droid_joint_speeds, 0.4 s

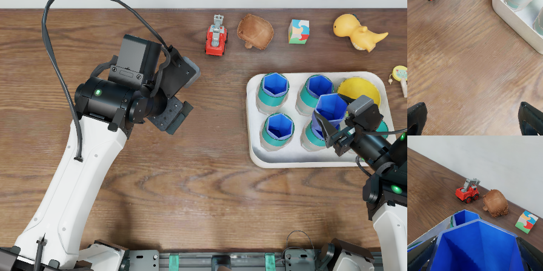R joints -19 59 28 12 -50 -25, 321 -225 241, 82 53 -21, 56 -81 17, 60. L joints -19 85 85 -62 11 23, 327 108 261, 39 -33 -86, -68 -73 -3, 71. Camera 35 51 906, 32 -1 -95, -1 -100 1

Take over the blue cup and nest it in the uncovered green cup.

[-0.45, 0.09, 0.03, 0.00, -0.19, -0.14, 0.47, 0.17, -0.19, -0.24, 0.12, 0.03, -0.02, 0.00]
